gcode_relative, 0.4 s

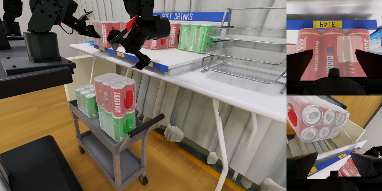R 278 -168 60, 19 76 -63, -44 64 64, 86. L 362 220 103, 85 -5 -53, 6 100 0, 86. Camera -86 -667 205, 61 65 -45, 73 -68 2

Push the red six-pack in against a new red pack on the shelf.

T1 G91 G1 X-17.6 Y-17.6 Z-16.6 A0.7 B-3.6 C-1.6 S85.6
T2 G91 G1 X34.7 Y-1.8 Z2.0 A-0.2 B-0.3 C0.2 S85.6
